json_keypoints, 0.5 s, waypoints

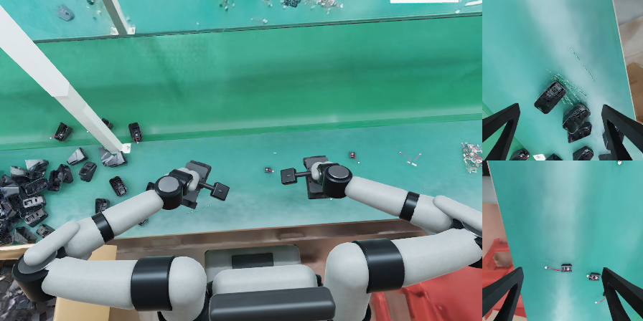R 315 -188 128, 2 1 -100, 100 2 2, 80. L 313 174 139, 4 -2 -100, -92 39 -4, 86. Camera 39 36 1120, 34 0 -94, -5 -100 -1
{"right": {"points": [312.7, -188.8, 248.1, 265.4, -188.6, 127.0, 365.5, -186.9, 129.3]}, "left": {"points": [308.4, 176.5, 258.7, 263.9, 194.4, 136.5, 361.8, 153.1, 141.1]}}

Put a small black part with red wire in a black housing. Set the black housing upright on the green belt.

{"right": {"points": [321.8, -244.3, 222.6, 286.2, -243.9, 101.8, 362.9, -242.6, 103.5]}, "left": {"points": [301.7, 181.9, 231.4, 292.1, 228.8, 111.6, 356.4, 159.2, 116.7]}}
